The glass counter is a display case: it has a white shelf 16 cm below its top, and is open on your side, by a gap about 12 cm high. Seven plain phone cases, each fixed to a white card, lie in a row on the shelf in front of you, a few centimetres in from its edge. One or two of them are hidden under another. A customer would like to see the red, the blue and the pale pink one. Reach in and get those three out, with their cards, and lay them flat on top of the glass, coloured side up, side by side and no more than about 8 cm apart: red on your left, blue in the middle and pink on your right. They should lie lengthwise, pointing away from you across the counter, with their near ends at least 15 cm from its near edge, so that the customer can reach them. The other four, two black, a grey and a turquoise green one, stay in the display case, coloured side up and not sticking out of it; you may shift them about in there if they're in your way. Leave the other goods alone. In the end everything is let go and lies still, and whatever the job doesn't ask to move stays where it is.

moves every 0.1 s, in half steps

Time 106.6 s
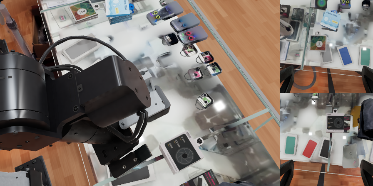C562 R496606286539590521548500412098 L429601417546586523547499412098

L501508489503506504500
L505516478506514510500
L506526463512524516500
L505530453517532518500
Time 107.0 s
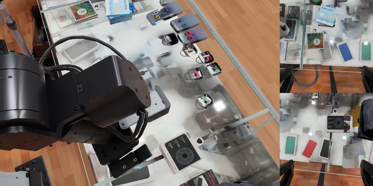C562 R496606286539590521548500412098 L430606412542588520539502408098

L500532448521536520500
L499530450525538520500
L500532453525538520500
L500534457525538520500
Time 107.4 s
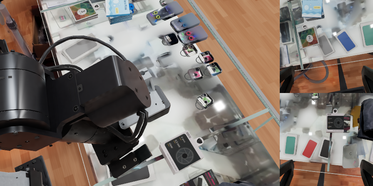C562 R496606286539590521548500412098 L431612402536592518518512402098

L500536457525538520500
L498536456526538519500
L497536455526538516500
L496536457526538516500
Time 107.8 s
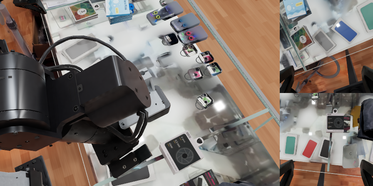C562 R496606286539590521548500412098 L431621391527594520489524403098

L496536457526538516500
L498538458526538516500
L496540457524536515500
L496542457524536515500
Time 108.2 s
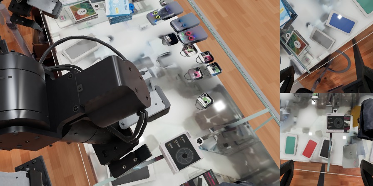C562 R496606286539590521548500412098 L430629382522595524464531412098

L496546457524538515500
L496548457524538515500
L492552455526538516500
L490552454525538513500
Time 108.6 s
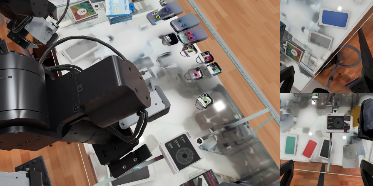C562 R496606286539590521548500412098 L428637374518594529444534425098

L489554456525538513500
L488554455525538513500
L486556454525540513500
L484556453524540510500
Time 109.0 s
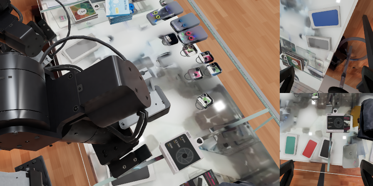C562 R496606286539590521548500412098 L424649364517592536423535447098

L481558456524540510500
L480558457524540510500
L488538476518526505500
L486538475516526504500
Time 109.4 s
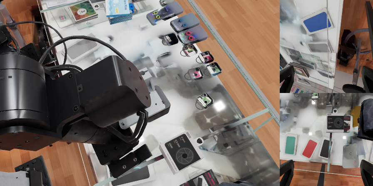C562 R496606286539590521548500412098 L420658357519589542411534468098

L484544466516530504500
L485538474516524504500
L481542476518526505500
L482548470516532504500
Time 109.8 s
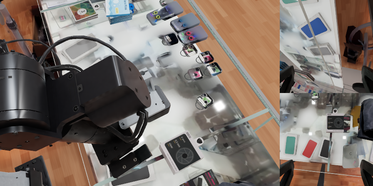C562 R496606286539590521548500412098 L417664352521587545407532483098

L484540478514526503500
L483544482516528504500
L482552474519532503500
L485542481516526504500
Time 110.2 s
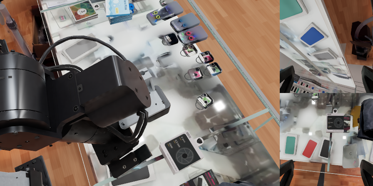C562 R496606286539590521548500412098 L413674347526584548404528503098

L484546487518528505500
L486554484517534502500
L486574488525542504500
L494576499529542504500
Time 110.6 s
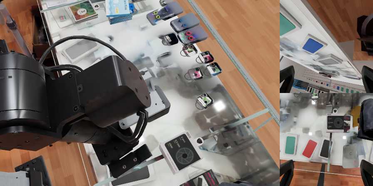C562 R496606286539590521548500412098 L410685343533581549406524523098

L509574514534542504500
L516572525534544504500
L523566542537544504500
L526558553539544503500
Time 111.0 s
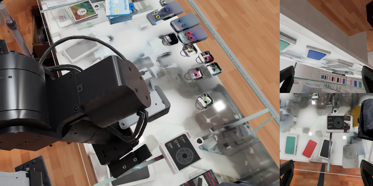C562 R496606286539590521548500412098 L411699347541575553412517544098

L522532544531534501500
L526520550531530501500
L529516552528526499500
L526518557530524498500
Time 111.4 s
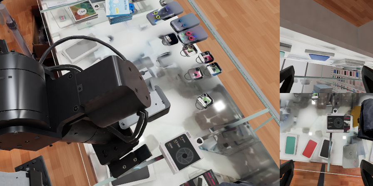C562 R496606286539590521548500412098 L414704353547569554419511557098

L520508547528520499500
L520500538522516498500
L522496532518512496500
L519496533518510496500
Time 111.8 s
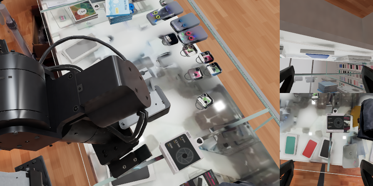C562 R496606286539590521548500412098 L416707360552564557424505564098

L516496529517510498500
L515494524515508497500
L513494523514508499500
L513496523513506498500
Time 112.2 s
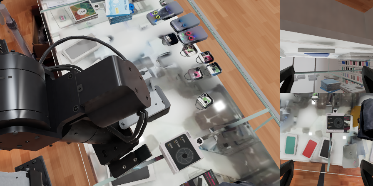C562 R496606286539590521548500412098 L418707363554561558426502567098

L513496523513506498500
L509496521513506498500
L508494515510504498500
L506494510508502498500
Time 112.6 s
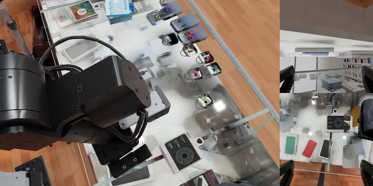C562 R496606286539590521548500412098 L419707365555559559427499569098

L505496507
L504496505
L504496505
L505496503
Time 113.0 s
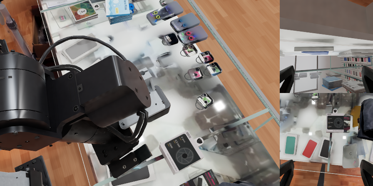C562 R496606286539590521548500412098 L419706365556558560428499569098

L504498502
hold
hold
hold
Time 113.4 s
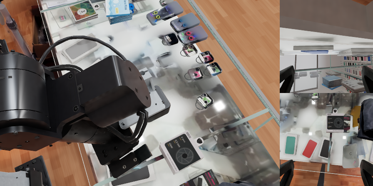C562 R496606286539590521548500412098 L419706366556556560428499569098

hold
L526506516504496493500
L550512529508494486500
L569514541517492482500
L548502530519500490500
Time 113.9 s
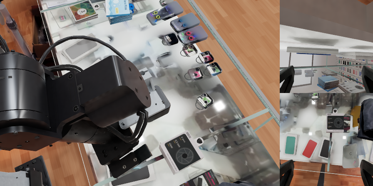C562 R496606286539590521548500412098 L426709371556551565423504564098

L552500525521500491500
L558502522518500487500
L559506529520498488500
L539500521520500497500
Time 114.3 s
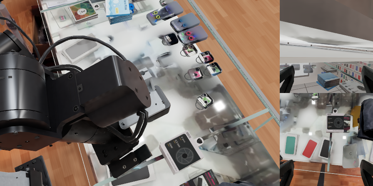C562 R496606286539590521548500412098 L435711375559543569422508562098

L518494509518504505500
L510494498510504503500
L509496496
L510498494
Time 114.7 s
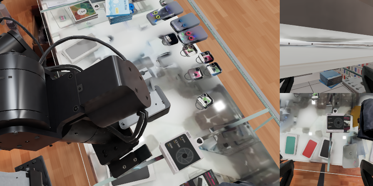C562 R496606286539590521548500412098 L436711376559540570422502563098

L508498493
L507500495
L504500497
hold
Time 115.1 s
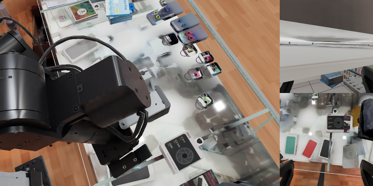C562 R496606286539590521548500412098 L437711375559540570423503563098

L496512495486496497500
L492522494474492493500
L499522486475496496500
L505520482481502501500
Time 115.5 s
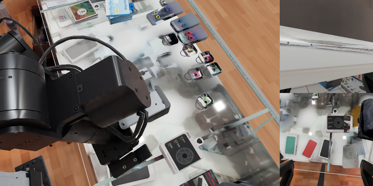C562 R496606286539590521548500412098 L437712375559542569422509562098

L508514484488506505500
L508512486494508506500
L498514490500510516500
L492520494503512524500
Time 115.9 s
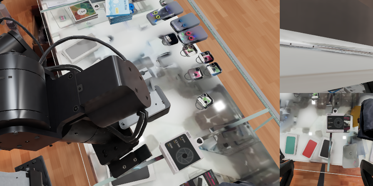C562 R496606286539590521548500412098 L439713372561545565424510564098

L490522493503514529500
L489524492505516530500
L489524492504514527500
L489524492500512525500
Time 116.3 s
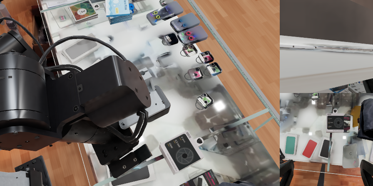C562 R496606286539590521548500412098 L439713372561545565425505566098

L489524492497510523500
L490526490495508522500
L490526490495508522477
L490526490493508521477
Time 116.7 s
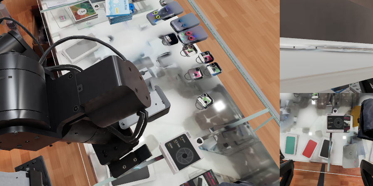C562 R496606286539590521548500412098 L439713373561545566426501567082

L489524492494508520488
L490522490490506515500
L492522489491504513500
L493522487489504512500
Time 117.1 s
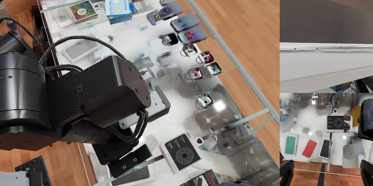C562 R496606286539590521548500412098 L439713373560545566427499568076

L493522487487504511500
L492522489489504512500
L493522487489504512500
L493522487489504512500
L492522489489504512500
L492522489489504512500
L492522489489504512500
L492522489489504512500
L486522488489504512500
L477522488487504511500
L473522488487504511500
L465522488487504511500
L460522490489504512500
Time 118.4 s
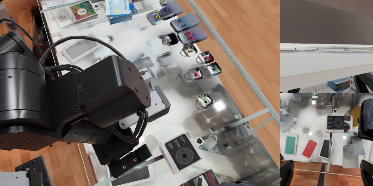C562 R496606286539590521548500412098 L437713372561545565427500568076

L459522492489502512500
L467522494489502512500
L473522495487500511500
L477522497489500512500
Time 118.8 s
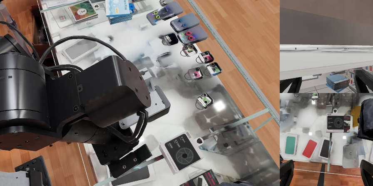C562 R496606286539590521548500412098 L435713372561545565427500569076

L477522497489502512500
L484506500497502505500
L490492506505502498500
L494484508507500495500
L496478512512500490500
L496480512511500492523
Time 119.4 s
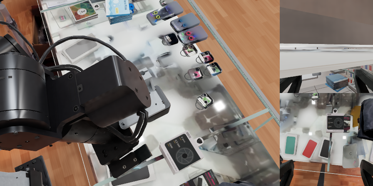C562 R496606286539590521548500412098 L435713372561545565427500568076

L497480510511500492523
L495484509510500494512
L495484509508500493500
L496486507506500494500
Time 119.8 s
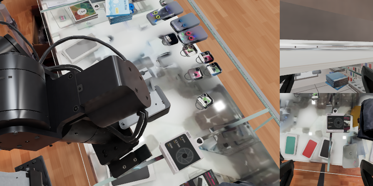C562 R496606286539590521548500412098 L435712372562543566427499568097

L494486506506500494500
L494490506506500497500
L499492502
L499496502
